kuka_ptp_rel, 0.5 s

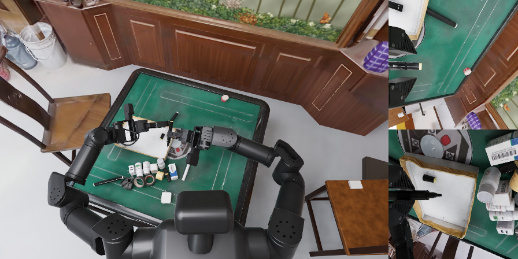R joints -68 -31 79 -95 41 -13 43, 519 124 145, 41 63 -66, -8 74 67, 16. L joints -54 56 -46 -86 116 53 5, 566 147 174, 40 -74 -54, -28 -66 70, 39. Camera -42 26 1207, 49 -2 -87, -2 -100 1

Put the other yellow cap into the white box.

R: PTP_REL {A1 0.00, A2 -0.03, A3 -0.02, A4 -0.08, A5 -0.01, A6 0.01, A7 0.03}
R: GRIP(0.0)
L: PTP_REL {A1 -0.09, A2 -2.03, A3 -0.52, A4 0.91, A5 -1.17, A6 -0.73, A7 0.20}
L: GRIP(40.3)
